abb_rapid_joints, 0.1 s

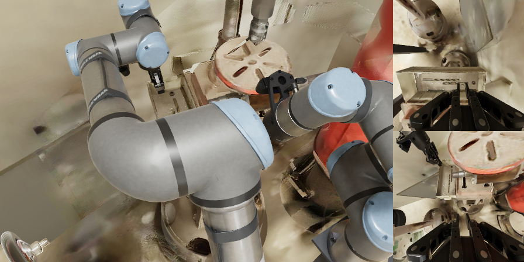R joints -21 -45 -134 -76 69 82, 308 -109 221, 43 8 -90, -24 -95 -20, 21. L joints -100 -124 -72 -75 83 -87, 667 -34 109, -3 -12 -99, 97 -24 0, 18. Camera -23 254 907, 50 -31 -81, -52 -85 0
T_ROB_R: MoveAbsJ [-21.2,-45.3,-133.7,-76.5,68.7,82.1], vmax, fine, tool0;
T_ROB_R: g_MoveTo 21.2;
T_ROB_L: MoveAbsJ [-100.5,-123.7,-72.1,-74.9,82.8,-87.0], vmax, fine, tool0;
T_ROB_L: g_MoveTo 17.8;

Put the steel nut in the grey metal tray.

T_ROB_R: g_MoveTo 21.3;
T_ROB_L: MoveAbsJ [-102.0,-127.6,-76.0,-66.6,85.9,-88.5], vmax, fine, tool0;
T_ROB_L: g_MoveTo 0.2;
